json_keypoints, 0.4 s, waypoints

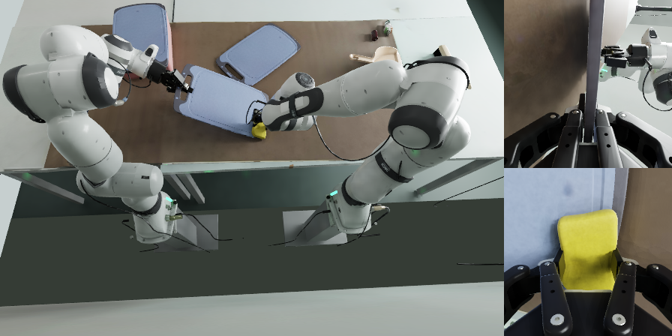R 291 -48 28, 7 38 -92, -15 -91 -39, 51. L 402 235 137, -34 -85 -40, -6 -41 91, 9. Camera -289 23 1041, 36 -2 -93, -4 -100 1
{"right": {"points": [283.0, -93.3, 139.1, 296.1, -15.1, 42.3, 285.7, -80.0, 14.7]}, "left": {"points": [442.4, 337.2, 185.7, 400.9, 229.3, 150.4, 402.8, 241.2, 123.9]}}

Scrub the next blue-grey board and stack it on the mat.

{"right": {"points": [280.6, -95.5, 127.4, 289.6, -37.3, 21.7, 285.2, -66.2, 10.1]}, "left": {"points": [442.2, 341.0, 185.5, 402.5, 233.9, 147.3, 403.7, 241.9, 129.0]}}
